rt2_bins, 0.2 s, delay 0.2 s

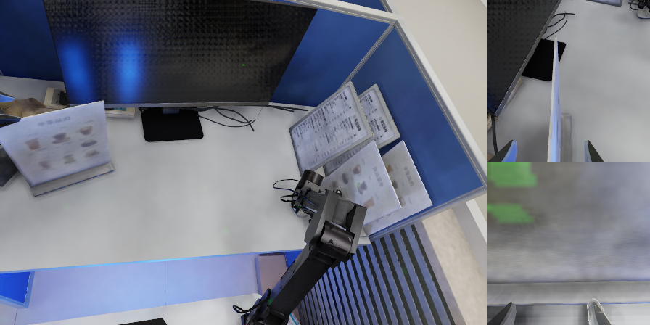R 303 -608 14, -2 -76 -64, -100 2 1, 49. L 416 216 346, 33 -79 -51, -93 -38 -2, 45. Camera 10 -7 878, 46 -33 -82, -15 -94 30

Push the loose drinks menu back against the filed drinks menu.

0 127 109 127 129 128 128 109 128 128 128 128 128 128 122
